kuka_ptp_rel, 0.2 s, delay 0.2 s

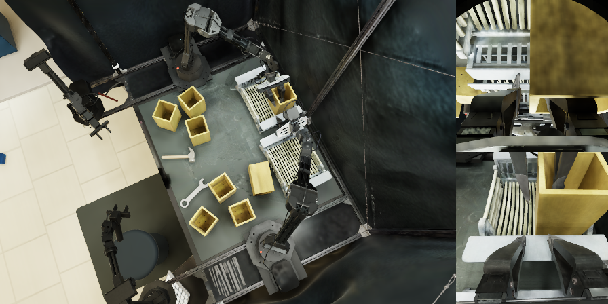R joints -42 27 7 79 35 -105, 289 38 100, -1 84 -54, 100 3 2, 30. L joints 51 8 21 -55 44 -90, 292 89 138, 1 -72 -70, 100 1 0, 25. Camera -143 -323 1426, 10 22 -97, 91 -41 0

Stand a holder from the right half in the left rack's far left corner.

R: PTP_REL {A1 0.08, A2 -0.15, A3 -0.04, A4 -0.46, A5 -0.17, A6 0.21}
R: GRIP(30.2)
L: PTP_REL {A1 -1.18, A2 -1.24, A3 -2.01, A4 2.97, A5 5.30, A6 0.38}
L: GRIP(39.8)
